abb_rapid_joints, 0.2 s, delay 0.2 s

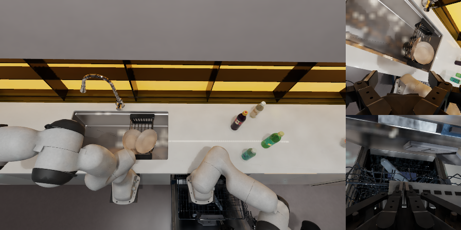R joints -126 74 -23 -105 48 118 -63, -271 -421 -250, 70 14 -70, -19 98 0, 2. L joints 37 -4 47 -112 -17 77 13, 119 637 346, 27 -56 -78, 35 -70 62, 85. Camera -176 -41 1195, 49 -2 -87, 0 -100 2
T_ROB_R: MoveAbsJ [-125.8,73.6,-22.8,-105.4,47.9,117.6,-62.9], vmax, fine, tool0;
T_ROB_R: g_MoveTo 2.2;
T_ROB_L: MoveAbsJ [37.0,-3.9,47.0,-112.3,-17.1,76.8,13.1], vmax, fine, tool0;
T_ROB_L: g_MoveTo 85.0;

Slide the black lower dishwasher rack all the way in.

T_ROB_R: MoveAbsJ [-122.5,71.8,-18.0,-114.0,50.3,120.0,-63.8], vmax, fine, tool0;
T_ROB_R: g_MoveTo 2.0;
